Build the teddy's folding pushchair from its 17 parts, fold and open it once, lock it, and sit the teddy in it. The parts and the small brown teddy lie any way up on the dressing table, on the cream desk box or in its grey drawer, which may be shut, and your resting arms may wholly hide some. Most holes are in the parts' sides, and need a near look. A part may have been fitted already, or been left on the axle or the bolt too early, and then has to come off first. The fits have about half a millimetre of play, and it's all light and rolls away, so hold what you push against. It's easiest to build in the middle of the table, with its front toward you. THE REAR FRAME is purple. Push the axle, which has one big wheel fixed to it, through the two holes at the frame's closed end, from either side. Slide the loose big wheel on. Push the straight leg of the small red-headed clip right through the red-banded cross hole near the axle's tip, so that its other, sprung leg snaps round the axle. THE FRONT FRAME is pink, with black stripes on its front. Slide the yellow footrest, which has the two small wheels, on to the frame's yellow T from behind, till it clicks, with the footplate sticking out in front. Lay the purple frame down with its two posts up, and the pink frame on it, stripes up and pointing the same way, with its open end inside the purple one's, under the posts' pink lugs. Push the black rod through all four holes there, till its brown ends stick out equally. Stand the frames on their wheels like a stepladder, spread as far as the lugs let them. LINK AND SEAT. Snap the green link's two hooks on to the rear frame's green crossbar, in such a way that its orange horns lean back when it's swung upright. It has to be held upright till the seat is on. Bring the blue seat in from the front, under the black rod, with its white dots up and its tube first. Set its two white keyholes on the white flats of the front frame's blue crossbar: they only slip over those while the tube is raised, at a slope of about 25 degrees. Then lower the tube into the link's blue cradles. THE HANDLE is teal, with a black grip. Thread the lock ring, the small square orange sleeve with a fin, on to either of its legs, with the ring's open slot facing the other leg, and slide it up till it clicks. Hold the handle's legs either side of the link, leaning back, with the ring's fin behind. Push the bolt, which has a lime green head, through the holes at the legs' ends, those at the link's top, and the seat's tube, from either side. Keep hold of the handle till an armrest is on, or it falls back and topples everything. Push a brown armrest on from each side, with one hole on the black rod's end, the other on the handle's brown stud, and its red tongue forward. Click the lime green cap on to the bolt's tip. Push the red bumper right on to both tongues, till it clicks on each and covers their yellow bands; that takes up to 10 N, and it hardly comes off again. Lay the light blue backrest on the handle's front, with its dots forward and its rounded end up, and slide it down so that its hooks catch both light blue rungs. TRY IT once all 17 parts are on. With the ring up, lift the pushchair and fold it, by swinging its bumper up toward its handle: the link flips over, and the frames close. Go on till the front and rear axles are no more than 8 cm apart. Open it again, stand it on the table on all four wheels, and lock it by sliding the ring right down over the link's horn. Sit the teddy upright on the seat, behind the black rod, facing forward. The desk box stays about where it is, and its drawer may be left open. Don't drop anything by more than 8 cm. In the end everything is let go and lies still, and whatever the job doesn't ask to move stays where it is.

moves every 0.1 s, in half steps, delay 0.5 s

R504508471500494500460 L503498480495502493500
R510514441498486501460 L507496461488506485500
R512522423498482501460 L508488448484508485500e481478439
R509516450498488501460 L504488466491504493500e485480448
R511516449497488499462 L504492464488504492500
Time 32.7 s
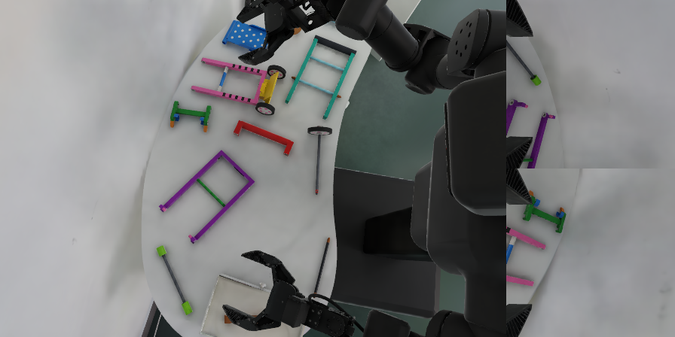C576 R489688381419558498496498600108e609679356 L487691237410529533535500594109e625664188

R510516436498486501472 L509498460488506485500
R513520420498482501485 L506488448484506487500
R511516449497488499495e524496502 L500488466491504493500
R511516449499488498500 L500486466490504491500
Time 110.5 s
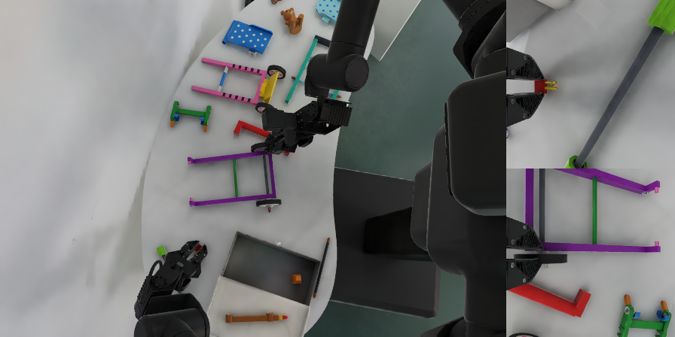C576 R514725322452588496491500600012e571625393 L467736253524587543413499550017e510627196

L501502497498500501517
L500500500500500500514
L498498501500500500506
hold
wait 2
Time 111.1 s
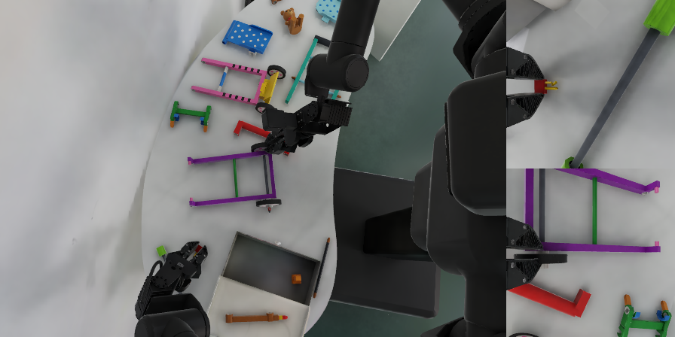C576 R514725322452588496491500600012e571625393 L467737253524588542413500550022e510627196

hold
hold
hold
hold
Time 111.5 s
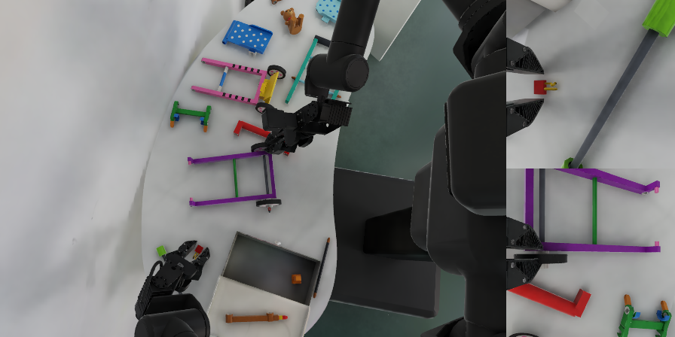C576 R514725322452588496491500600012e571625393 L467737253524588542413500550032e510627195

hold
L495488493
L493476488
L484454476
L482440470
L487460482488498507500
L497486497475498514500
L509496512470502516500
L508496510470502518500
L508498510470502518500
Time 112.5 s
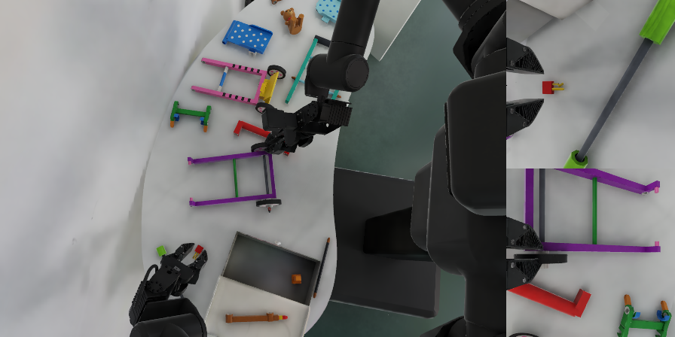C576 R514725322452588496491500600012e571625393 L466731250524588542414500550032e510623193

L507500506470502516500
L505498509470502516500
L505500509470500516500
L507500506484500508500e494480545
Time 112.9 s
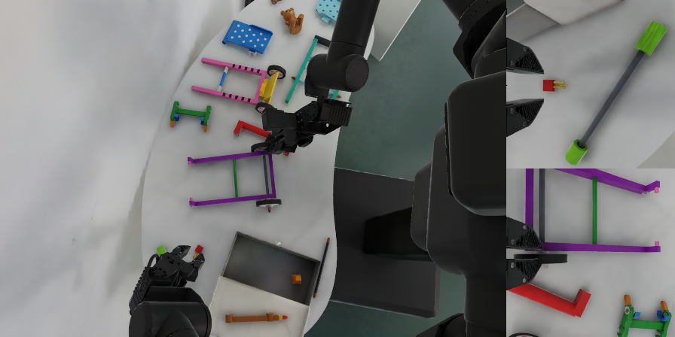C576 R514725322452588496491500600012e571625393 L464728249515595526412500548032e508612194

L506500504e499488520
L496500491
hold
hold
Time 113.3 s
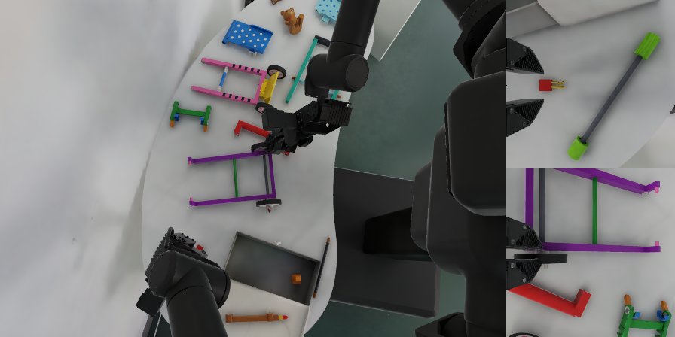C576 R514725322452588496491500600012e571625393 L465728250503600505412500548032e506605202

hold
L498516501
L498530501
L504536500
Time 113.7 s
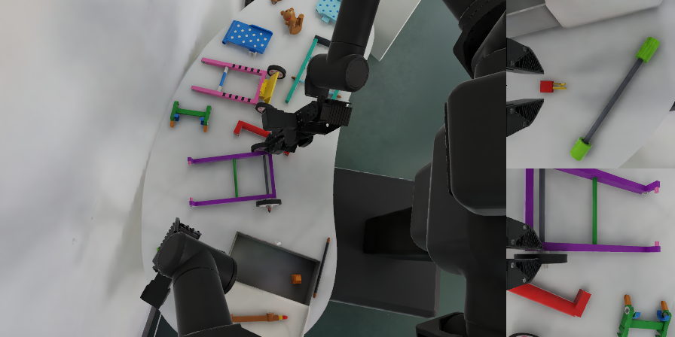C576 R514725322452588496491500600012e571625393 L466728251501600500412500548032e506603208

L504530499
L504522499
L504520499
L502518499
L502518499
L502516499
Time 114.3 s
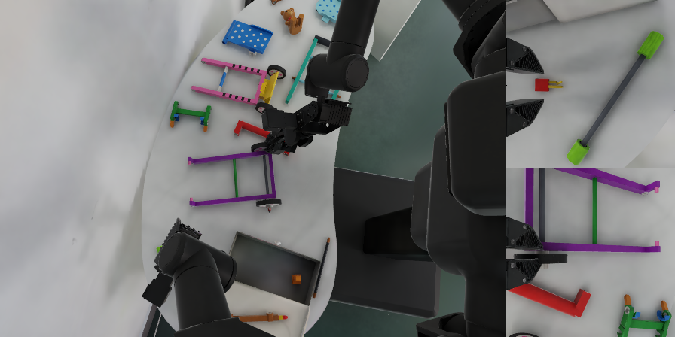C576 R514725322452588496491500600012e571625393 L465732251500600500412500548032e505606209

L504514499
L502512499
L502508499500502500468
L502506499500502500468
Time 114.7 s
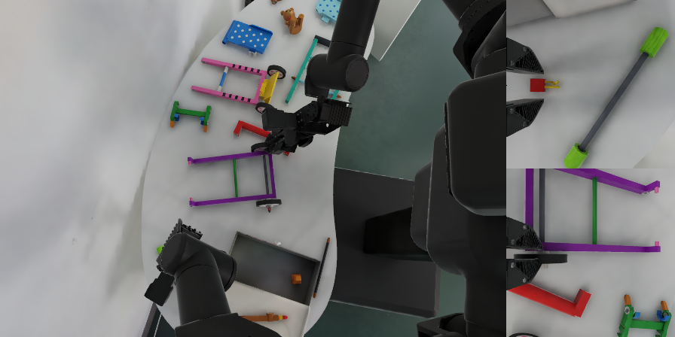C576 R514725322452588496491500600012e571625393 L465736251500600500412500548032e505609210

L504504499500500500478
L504504499500500500484
L504504499500500500484
L504504499499500498484
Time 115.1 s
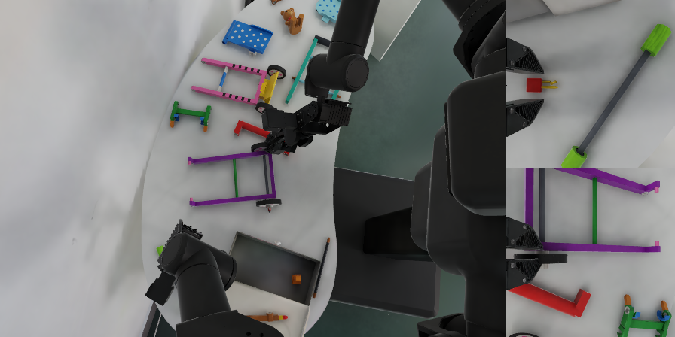C576 R514725322452588496491500600012e571625393 L465738251500600500412500548028e505610210

L504504499
L504504499
L504504499
L504504499
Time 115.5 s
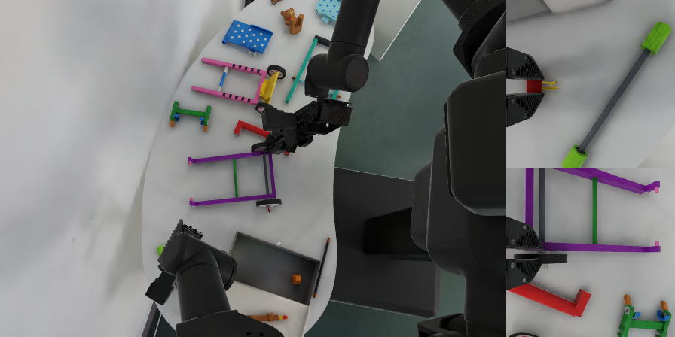C576 R514725322452588496491500600012e571625393 L465738251500600501413500549017e505610210

L504502499
L504502499
L504504499
L504504499
L504502499
L504502499
L502502499
L502502499
L504502499
L497464493503498501490
L492426486504494505490
L463410465512484515490
L446420448519478521490
L443432429519472523490
L447434432519472523490
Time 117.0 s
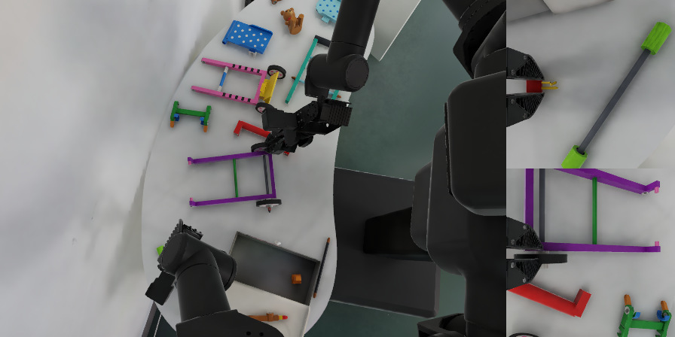C576 R514725322452588496491500600012e571625393 L466737251501600501412500548017e505609209

L447436432519474523490
L445436433519474523490e544474424
L445434433519474523490e548480428
L445432433519474523490
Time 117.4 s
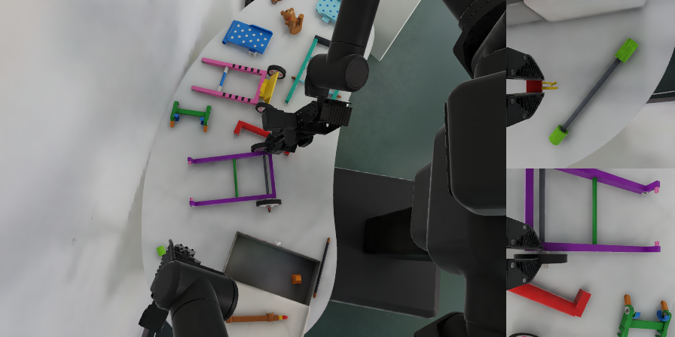C576 R514725322452588496491500600012e571625393 L459723242490599509408487537017e509600195

L445434433521472522490
L445434433522472524490
L445434433520474525490
L445436433519474523490
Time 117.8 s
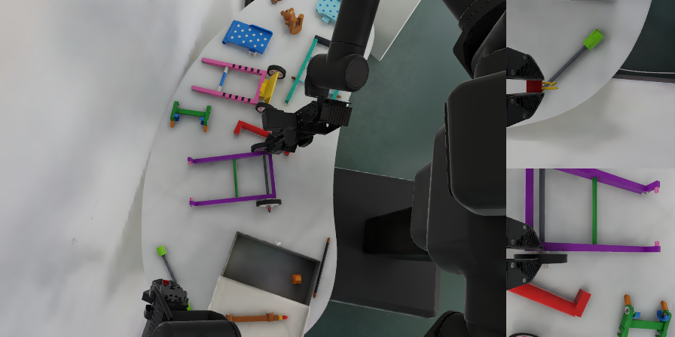C576 R514725322452588496491500600012e571625393 L448711228471594519406468516017e517596178

L445434433519474523490
L442432432522472524490
L442430432522472524490
L442432430520472525490
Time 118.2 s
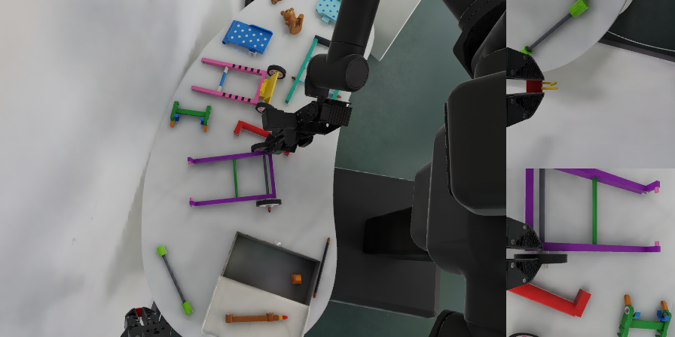C576 R514725322452588496491500600012e571625393 L438699214452585524412453492017e528596164

L444432431520472525490
L449436432522474524490
L459448432521472522490
L470462432520470518490e515510490
